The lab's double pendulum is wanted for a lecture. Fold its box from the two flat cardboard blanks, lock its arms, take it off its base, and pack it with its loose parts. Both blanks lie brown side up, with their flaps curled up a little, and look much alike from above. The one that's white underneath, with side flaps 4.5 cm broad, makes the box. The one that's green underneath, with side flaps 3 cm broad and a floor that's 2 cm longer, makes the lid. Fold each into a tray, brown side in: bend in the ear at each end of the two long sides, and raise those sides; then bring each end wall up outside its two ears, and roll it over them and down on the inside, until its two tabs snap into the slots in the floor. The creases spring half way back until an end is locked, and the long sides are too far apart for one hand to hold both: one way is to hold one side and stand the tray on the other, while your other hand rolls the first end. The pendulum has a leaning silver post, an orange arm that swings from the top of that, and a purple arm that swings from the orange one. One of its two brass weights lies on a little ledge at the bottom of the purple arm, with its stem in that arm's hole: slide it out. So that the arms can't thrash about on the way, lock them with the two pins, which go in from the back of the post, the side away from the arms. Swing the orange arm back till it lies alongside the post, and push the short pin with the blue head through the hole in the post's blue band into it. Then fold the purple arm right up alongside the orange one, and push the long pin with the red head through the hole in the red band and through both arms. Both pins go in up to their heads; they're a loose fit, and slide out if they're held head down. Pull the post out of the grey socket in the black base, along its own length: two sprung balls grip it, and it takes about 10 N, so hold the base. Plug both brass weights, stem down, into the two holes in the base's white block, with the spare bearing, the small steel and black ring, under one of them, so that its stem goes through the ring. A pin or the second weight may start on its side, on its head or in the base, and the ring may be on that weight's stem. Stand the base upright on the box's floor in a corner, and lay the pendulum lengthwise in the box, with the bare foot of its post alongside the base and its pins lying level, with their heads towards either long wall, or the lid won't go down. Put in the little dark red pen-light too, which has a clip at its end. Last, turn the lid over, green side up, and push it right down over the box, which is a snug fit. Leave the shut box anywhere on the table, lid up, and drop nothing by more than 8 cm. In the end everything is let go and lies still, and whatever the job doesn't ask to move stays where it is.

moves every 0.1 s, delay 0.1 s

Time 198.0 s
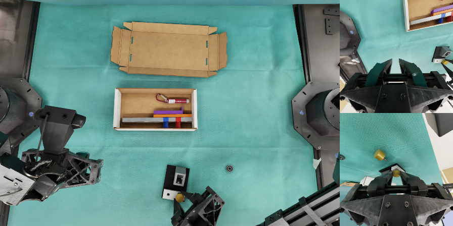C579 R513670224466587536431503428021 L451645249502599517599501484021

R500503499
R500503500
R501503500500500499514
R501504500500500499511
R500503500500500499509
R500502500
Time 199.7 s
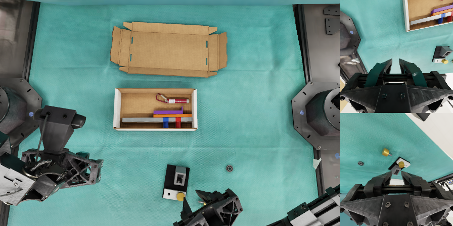C579 R522659226472591530409484462031 L451645249502599517599501484021

R521492513480537508500
R521493512481538507500
R521493511481538506500
R521494512482539506500
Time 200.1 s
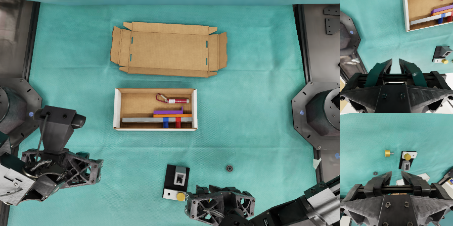C579 R529659231477595522405473514031 L451645249502599517599501484021

R520494512482539506500
R520495512482539505500
R520495512482539504500
R520497513483540503500
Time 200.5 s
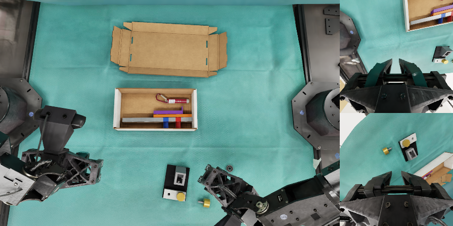C579 R535658236480597513426476563031 L451645249502599517599501484021

R519497511484540503500
R519501510485540501500
R518504510485541500500
R516506509486541500500
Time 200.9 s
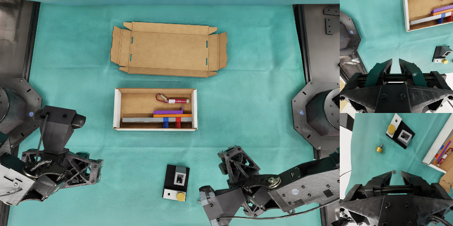C579 R542659241483598505469490594031 L451645249502599517599501484021

R513506507486541500500
R512517507492531496500
R511527507497523493500
R507522504500512494500
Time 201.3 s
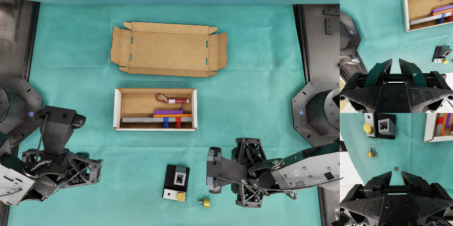C579 R546663244487599501510500599031 L451645249502599517599501484021

R504512502501505497500
R502504501
R502503501
R502503501
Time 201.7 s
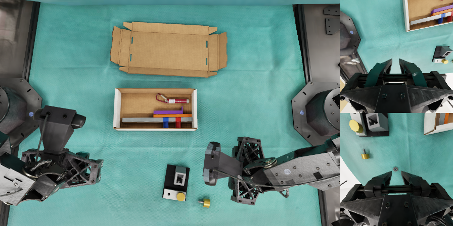C579 R547666245489599502515500599031 L451645249502599517599501484021

R501503501
R501503500
hold
hold
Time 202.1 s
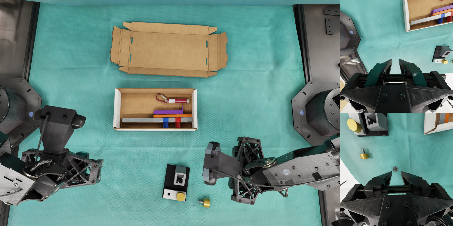C579 R547667245490599502515499599031 L451645249502599517599501484021

hold
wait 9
R500502499499499500513
R500506499500499500513
R500506499500500500507
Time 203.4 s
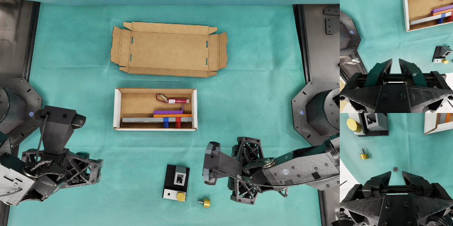C579 R547667245490599502515499599039 L451645249502599517599501484021

R500507499
R500507498
R500507498
R501508498
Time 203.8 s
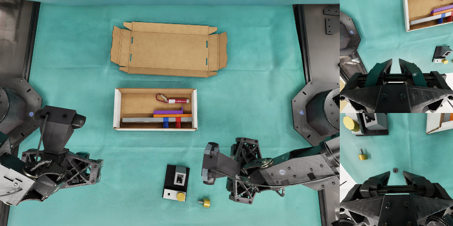C579 R547670244490599502515499599043 L451645249502599517599501484021

R501508498
R501507498
R501507498
R501507499
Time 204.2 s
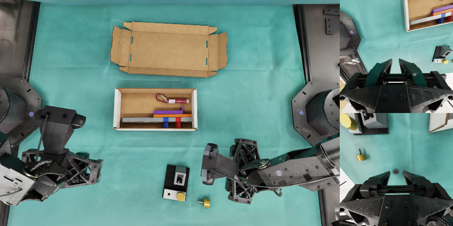C579 R547672244490599502515499599043 L451645249502599517599501484021

R501507499
R501507499
R501507499
R500500500
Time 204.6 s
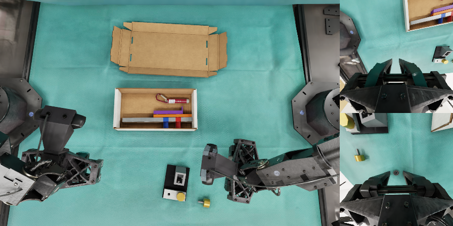C579 R547674244489599502515500599043 L451645249502599517599501484021

R500500500
R500500500
R500499500
hold
hold
